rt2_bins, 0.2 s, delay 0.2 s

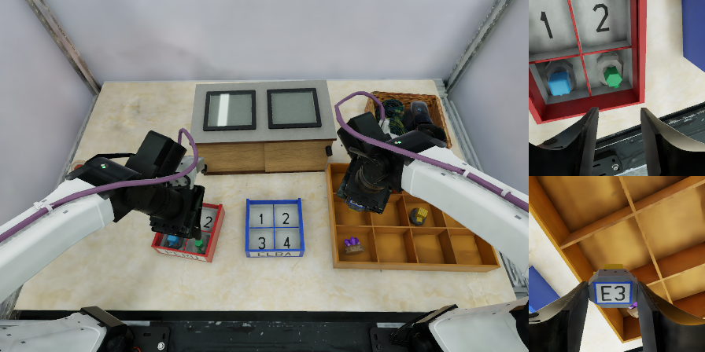R 285 -200 95, 34 -16 -93, -44 -90 -1, 42. L 212 168 102, 20 -25 -95, -25 -95 20, 40. Camera -5 -5 709, 50 2 -87, 0 -100 -2

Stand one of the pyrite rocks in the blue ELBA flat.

0 124 134 139 157 133 123 164 130 110 140 100 119 119 96
